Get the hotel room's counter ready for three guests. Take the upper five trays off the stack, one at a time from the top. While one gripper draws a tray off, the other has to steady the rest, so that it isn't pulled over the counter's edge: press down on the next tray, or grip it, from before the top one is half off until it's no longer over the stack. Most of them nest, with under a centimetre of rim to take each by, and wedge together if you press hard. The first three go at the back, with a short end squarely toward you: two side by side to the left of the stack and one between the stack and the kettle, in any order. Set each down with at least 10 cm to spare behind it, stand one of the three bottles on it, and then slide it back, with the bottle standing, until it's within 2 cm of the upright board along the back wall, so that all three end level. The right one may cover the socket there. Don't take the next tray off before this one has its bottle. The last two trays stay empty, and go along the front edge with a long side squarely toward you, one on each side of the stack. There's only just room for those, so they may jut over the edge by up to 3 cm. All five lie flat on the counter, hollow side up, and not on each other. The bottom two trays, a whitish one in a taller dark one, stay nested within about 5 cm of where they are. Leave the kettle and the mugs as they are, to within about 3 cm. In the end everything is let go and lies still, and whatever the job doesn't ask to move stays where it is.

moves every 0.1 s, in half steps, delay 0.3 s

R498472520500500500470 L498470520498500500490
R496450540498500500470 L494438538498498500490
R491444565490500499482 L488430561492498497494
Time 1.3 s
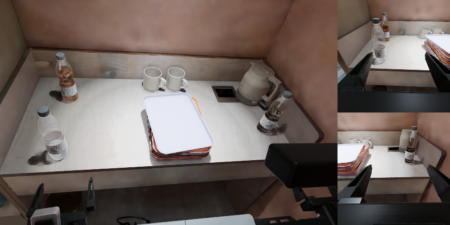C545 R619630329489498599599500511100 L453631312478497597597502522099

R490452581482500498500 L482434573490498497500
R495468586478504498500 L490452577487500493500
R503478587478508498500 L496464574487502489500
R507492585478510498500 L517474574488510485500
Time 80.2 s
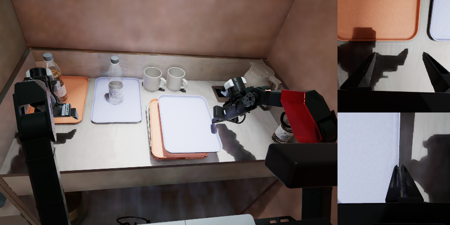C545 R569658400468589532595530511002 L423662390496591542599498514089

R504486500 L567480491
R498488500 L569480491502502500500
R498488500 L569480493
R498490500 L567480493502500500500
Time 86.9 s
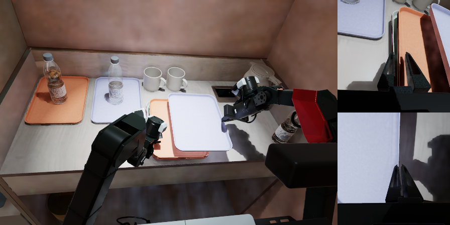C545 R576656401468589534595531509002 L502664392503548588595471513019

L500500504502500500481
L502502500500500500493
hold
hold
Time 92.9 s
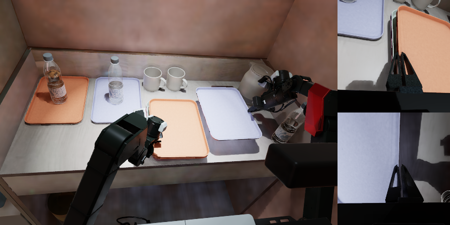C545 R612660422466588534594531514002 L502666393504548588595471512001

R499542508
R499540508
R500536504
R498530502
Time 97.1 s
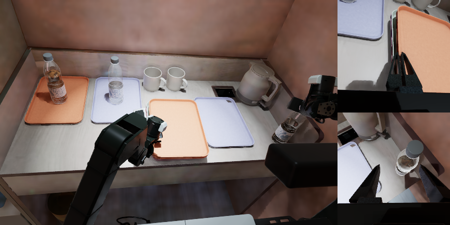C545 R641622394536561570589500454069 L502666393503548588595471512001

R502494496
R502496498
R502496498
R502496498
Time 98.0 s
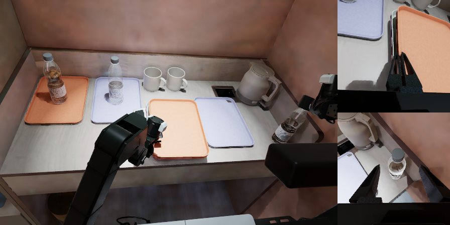C545 R644618392540557572587501451069 L502666393503548588595471512001

R509512515500500500486
R517524530500500500486
R524538541498502500491
R526548543
R524548541
R522542536
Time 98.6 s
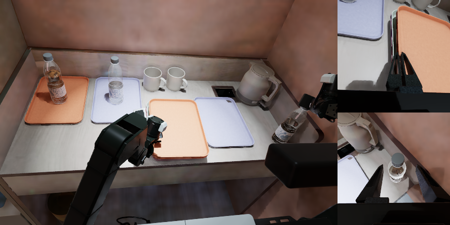C545 R647619396541555573587501450056 L502666393503548588595471512001

R516530524
R507518511496500502465
R502508504498500500465
R500502502500500500478
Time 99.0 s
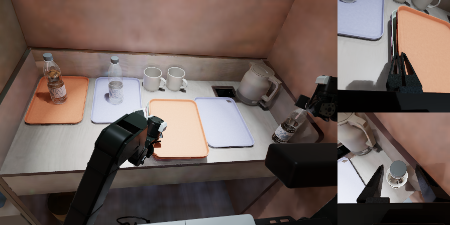C545 R650626402541557571587500450056 L502666393503548588595471512001

R500502502500500500490
R500500502500500500490
R500500502500500500490
R500484502
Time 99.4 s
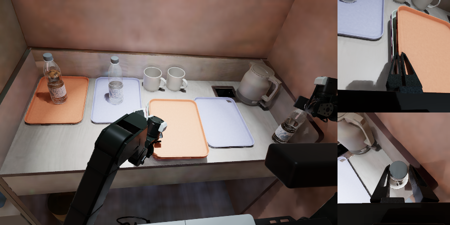C545 R650627402541557571587500450030 L502666393503548588595471512001

R500468502
R500454502
R502442504506500499490
R501446508510500499490
R501460506510500499490
R500472504508500499490
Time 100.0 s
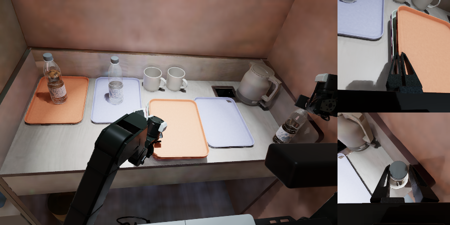C545 R650624402540561568587498450030 L502666393503548588595471512001

R500476502508500499490
R502476504508500499490
R502476504508500499490
R502478504508500499490
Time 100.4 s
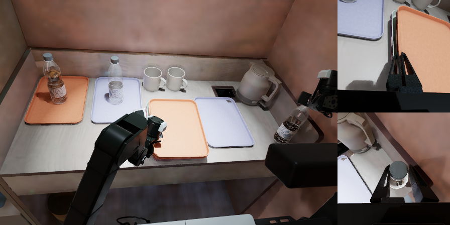C545 R650622402540561569587499451030 L502666393503548588595471512001

R500484502
R500492502
hold
hold
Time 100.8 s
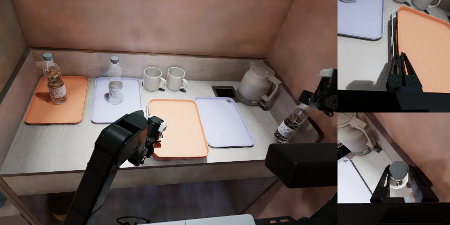C545 R650620403540558571587500451030 L502666393503548588595471512001

hold
R475500509500492500490
R448502517500484500490
R427502525500478500490
R421504528498476500490
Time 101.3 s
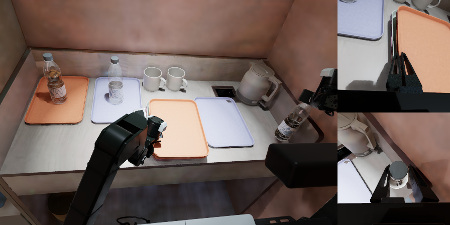C545 R650619403540558571587500451030 L502666393503548588595471512001

R419504528498474500490
R419506526498474500490
R419510526498476500490
R421510526498476500490
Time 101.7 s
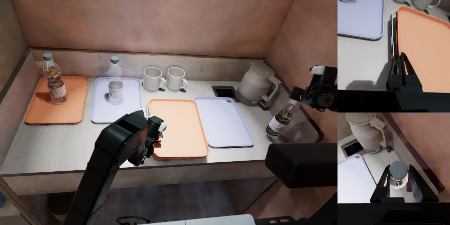C545 R637618407529557577593500464030 L502666393503548588595471512001

R419508526498474500490
R421506526498476500490
R419506526498476500490
R419510526498476500490
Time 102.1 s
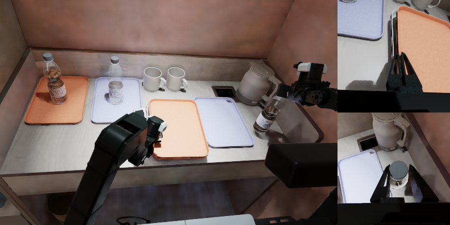C545 R623619412517557580598500480030 L502666393503548588595471512001

R419512526496476500490
R421512524496474500490
R419512526498474500490
R421512526498476500490
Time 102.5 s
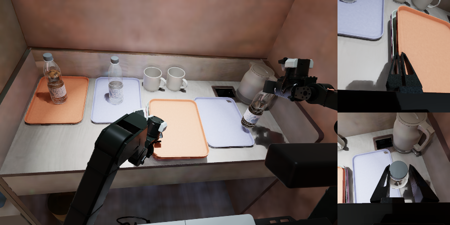C545 R609619417504557582600500494030 L502666393503548588595471512001

R423514522496478500490
R432516519496480500490
R452516513496486498490
R465522510496490498490
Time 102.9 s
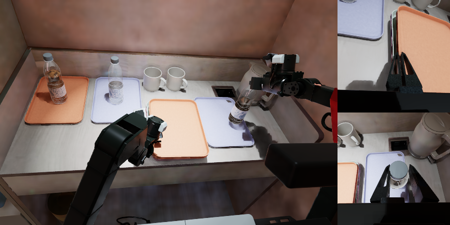C545 R595619421491557582599501510030 L502666393503548588595471512001

R473526509498492500490
R475526507498492500490
R477524506498492500490
R486524503
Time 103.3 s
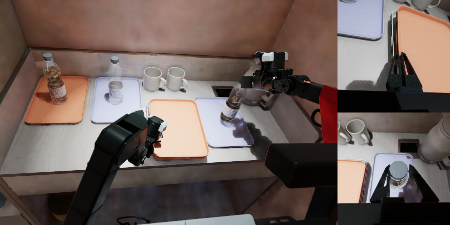C545 R588621424485558580598500518030 L502666393503548588595471512001

R494524501
R498524498
R498524498
R498522498
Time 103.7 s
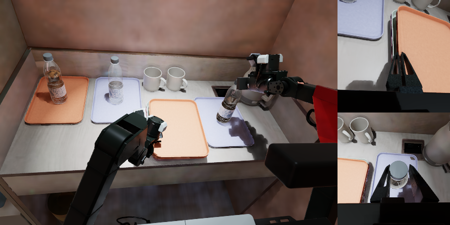C545 R585624425483558580598500521030 L502666393503548588595471512001

R498516498498500500530
R498514496498500500530
R499518494494500499521
R499526492492500499500
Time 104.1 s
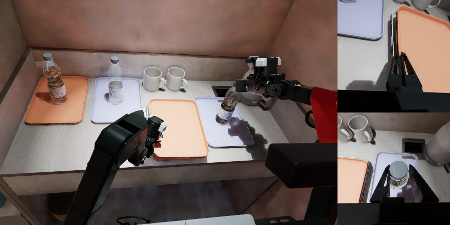C545 R585625425482556581598500521038 L502666393503548588595471512001

R501530492490500497500
R501530492490500497500
R499524494492500499500
R500518496
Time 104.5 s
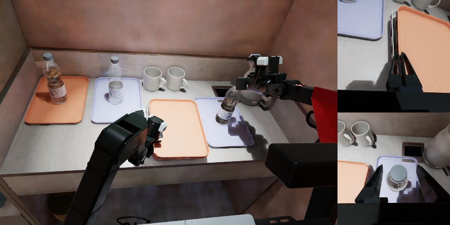C545 R585623426482554582598500521059 L502666393503548588595471512001

R500514498
R500508498
hold
hold
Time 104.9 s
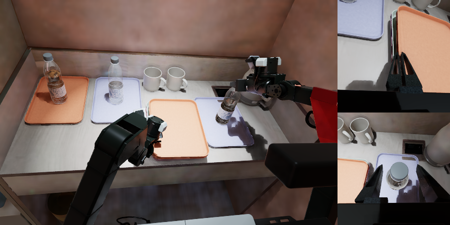C545 R585626425482557580598500521059 L502666393503548588595471512001

hold
R507496475494500497531
R511494449488502497531
R513498435484502498519
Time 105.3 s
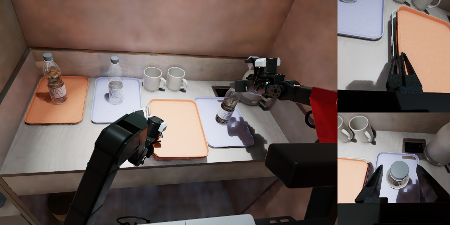C545 R585626425482557580598501521059 L502666393503548588595471512001

R513498435486502499500
R510514439486502497500
R510528441484502496500
R508538444484500496500
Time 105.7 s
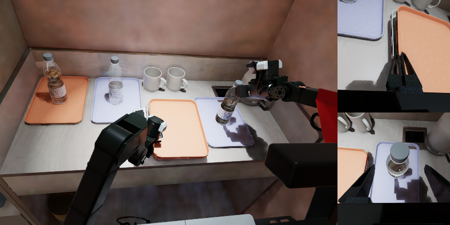C545 R587629415484566573598501520089 L502666393503548588595471512001

R508542446484500496500
R505546450484502498500
R505546452484502498500
R507548452484502496500
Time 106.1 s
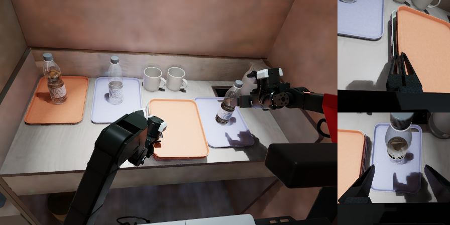C545 R589637404487574565598501519089 L502666393503548588595471512001

R507550454484502496500
R505550454484502496500
R505550456486502497500
R505550456486500497500
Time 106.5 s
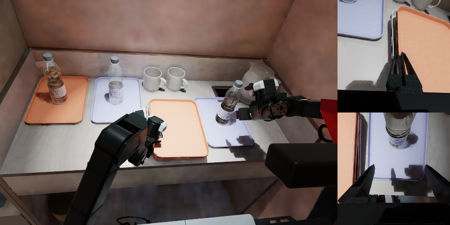C545 R590647395489582556599501517089 L502666393503548588595471512001

R505548456486500497500
R503530472490500499500
R502526478492500499500
R502528478492502499500
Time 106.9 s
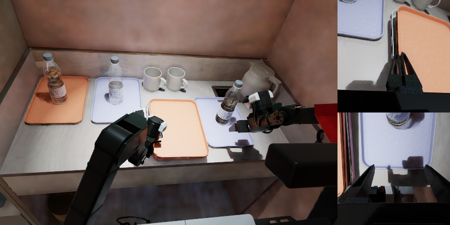C545 R591657387492588548599501515089 L502666393503548588595471512001

R503532474490502497500
R500524482492500497500
R499518488
R501516490496500500500
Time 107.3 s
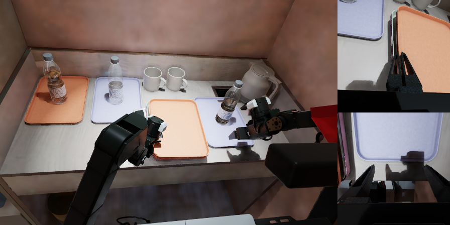C545 R592662382493590542599500514089 L502666393503548588595471512001

R501516488
R501514490496500500500
R501512490
R501512492496500500500
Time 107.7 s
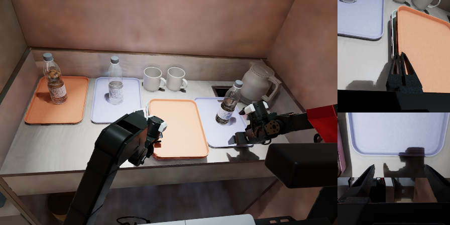C545 R592665380494591540599500514089 L502666393503548588595471512001

R499510492
R498506496
hold
hold
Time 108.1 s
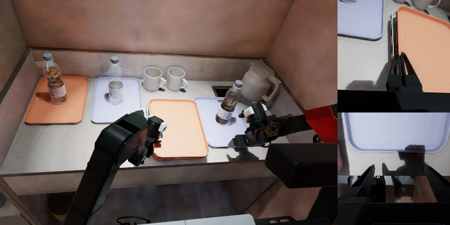C545 R592667378495592538599500514089 L502666393503548588595471512001

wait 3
R501526508
R501554514
R502564520
R504558524494502497500
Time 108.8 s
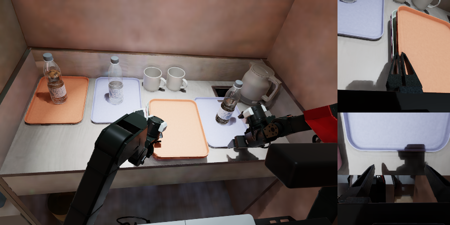C545 R592668379494592539599501514089 L502666393503548588595471512001

R503536530
R501518530
R498504540
R497500546
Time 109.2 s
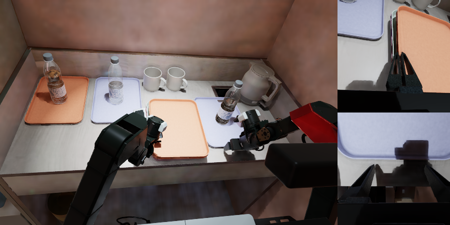C545 R592678382495593537599500514089 L502666393503548588595471512001

R495498566
R492496578
R493498584
R494500582
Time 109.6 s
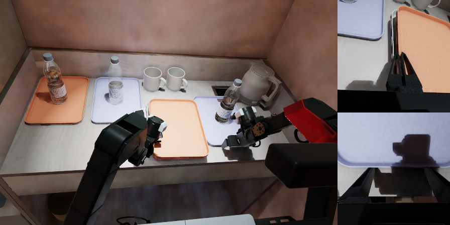C545 R591679389495593535599500514090 L502666393503548588595471512001

R496502582
R496502576
R498502556
R499502546
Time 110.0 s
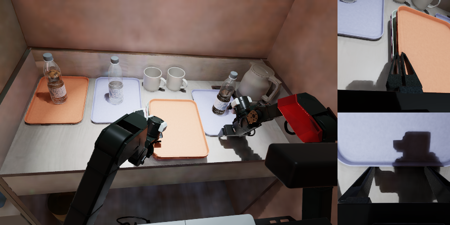C545 R589678402495593536599500514090 L502666393503548588595471512001

R500502540
R499500544
R500498538
R501498528
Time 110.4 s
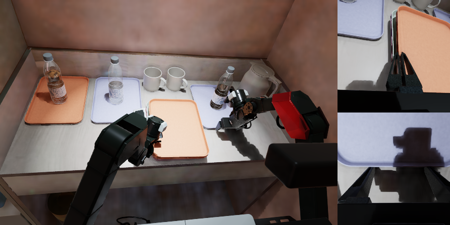C545 R588679411495593535599500514090 L502666393503548588595471512001

R502498524
R502498524502498500500
R501496526
R501496526
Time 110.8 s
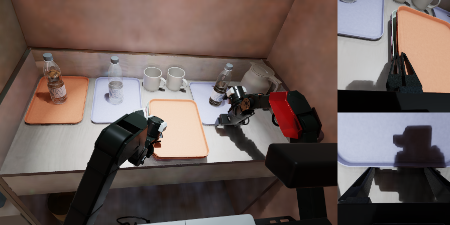C545 R588679415495593535599500514090 L502666393503548588595471512001

R502496524
R502496518
R503496512
R503496508
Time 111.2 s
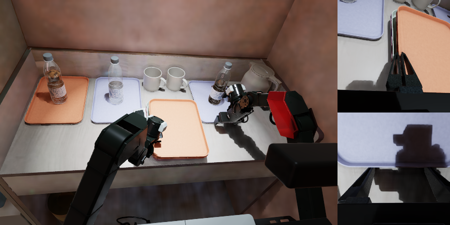C545 R587679418495593535599500514090 L502666393503548588595471512001

R501494508
R503494508
R503494508
R501494506
R501496506
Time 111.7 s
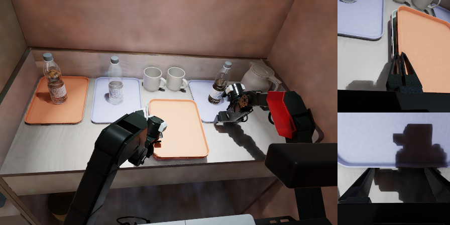C545 R587679419495593535599500515090 L502666393503548588595471512001

R500496504
R500498502
R500498502
hold
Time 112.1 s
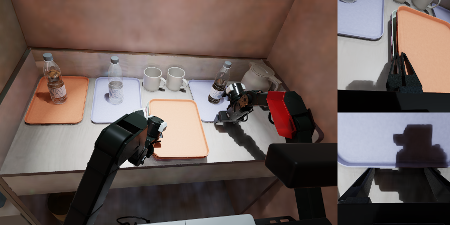C545 R587679420494593536599500515090 L502666393503548588595471512001

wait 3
R499470486504500502500 L500480500500500496499
R499438474506502503500 L500458500503500494499
R485416468510502503500 L488456501503500494499
R470416463508502505500 L480462502505502494499
R460426456506500503500 L474474499502502496499
R471454467 L486484499
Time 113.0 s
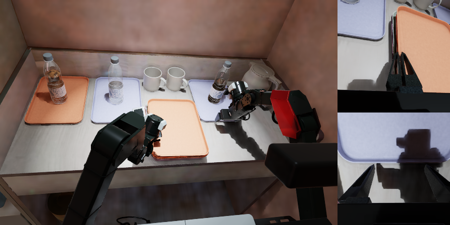C545 R588671418494591540599501513090 L500662393502549587595471514001

R467458466504498500500 L484488496
R460456462504500502500 L478488496502504496499
R452448455 L464486496504504496499
R461458466502496502500 L478490500
